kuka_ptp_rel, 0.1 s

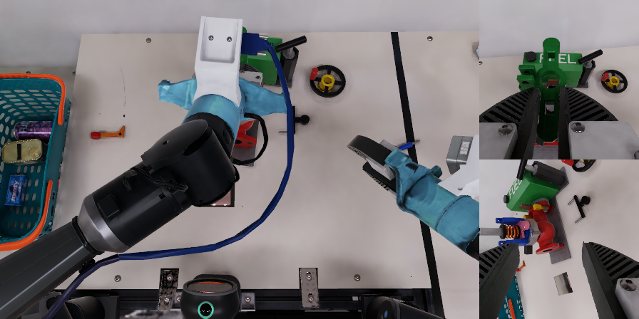R joints -21 50 -34 54 53 -5, 260 -209 201, 68 44 -58, -29 -57 -77, 58. L joints -55 97 -90 42 56 -61, 373 -3 267, 77 -13 -62, -13 -99 4, 18. Camera 106 -15 709, 28 1 -96, 0 -100 -1

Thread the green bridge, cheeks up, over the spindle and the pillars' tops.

R: GRIP(58.6)
L: PTP_REL {A1 -0.01, A2 0.01, A3 0.31, A4 0.17, A5 -0.23, A6 -0.29}
L: GRIP(0.0)
